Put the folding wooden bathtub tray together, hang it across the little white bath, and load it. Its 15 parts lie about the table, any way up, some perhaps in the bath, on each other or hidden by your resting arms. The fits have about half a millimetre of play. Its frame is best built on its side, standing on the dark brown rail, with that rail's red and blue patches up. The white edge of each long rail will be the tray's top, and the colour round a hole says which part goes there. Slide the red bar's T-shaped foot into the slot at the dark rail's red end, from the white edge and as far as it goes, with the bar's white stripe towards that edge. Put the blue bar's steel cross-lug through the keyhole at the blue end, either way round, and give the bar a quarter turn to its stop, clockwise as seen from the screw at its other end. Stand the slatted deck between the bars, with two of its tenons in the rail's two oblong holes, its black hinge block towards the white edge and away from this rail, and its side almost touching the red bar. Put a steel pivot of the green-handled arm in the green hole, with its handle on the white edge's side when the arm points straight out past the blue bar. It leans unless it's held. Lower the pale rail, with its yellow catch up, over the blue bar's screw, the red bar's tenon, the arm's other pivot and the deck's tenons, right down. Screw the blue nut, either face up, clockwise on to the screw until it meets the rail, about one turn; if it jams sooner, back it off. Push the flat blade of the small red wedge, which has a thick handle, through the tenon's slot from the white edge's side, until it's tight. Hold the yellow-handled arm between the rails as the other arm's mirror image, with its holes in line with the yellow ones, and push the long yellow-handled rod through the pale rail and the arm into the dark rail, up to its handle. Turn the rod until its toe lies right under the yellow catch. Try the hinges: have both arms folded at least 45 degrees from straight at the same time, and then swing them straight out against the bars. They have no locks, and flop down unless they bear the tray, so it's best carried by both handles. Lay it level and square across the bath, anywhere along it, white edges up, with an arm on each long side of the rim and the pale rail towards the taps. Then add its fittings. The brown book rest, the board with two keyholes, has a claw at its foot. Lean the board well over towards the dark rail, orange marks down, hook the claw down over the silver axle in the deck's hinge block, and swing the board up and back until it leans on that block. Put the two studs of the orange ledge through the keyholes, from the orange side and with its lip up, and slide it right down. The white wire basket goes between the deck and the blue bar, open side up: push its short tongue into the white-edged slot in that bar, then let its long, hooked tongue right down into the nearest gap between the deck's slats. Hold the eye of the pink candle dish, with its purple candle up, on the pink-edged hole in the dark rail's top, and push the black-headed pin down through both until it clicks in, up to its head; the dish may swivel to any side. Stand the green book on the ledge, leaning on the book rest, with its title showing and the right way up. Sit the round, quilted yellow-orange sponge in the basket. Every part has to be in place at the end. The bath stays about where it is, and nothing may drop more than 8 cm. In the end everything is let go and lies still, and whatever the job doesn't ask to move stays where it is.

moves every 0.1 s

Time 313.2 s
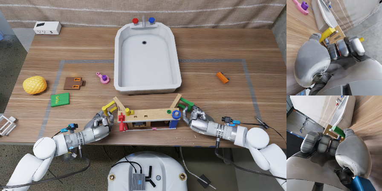C563 R551696335476508597597501524017e616640216 L455698330513508599599500487015e391642207

R500500500500500500486 L500499500500500500487
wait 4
R502500493500507500490 L499500494500494500490
R505500486500514500490 L497500487500487500490
R505501478500517500490 L499500480499484500490
R504502476499516500490 L500500479499484500490
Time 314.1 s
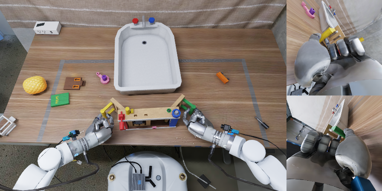C563 R554696331495508600600501505017e618637207 L454697326494508600600500506015e391641199

R502502478499515500490 L501501481500486500490
R500501482499512500490 L502501484500488500490
R499501485499510500490 L502501487500491500490e500496489
R499501490500505500490 L502500492500495500490e496494497
R498501492500504501490 L503501493499496500490
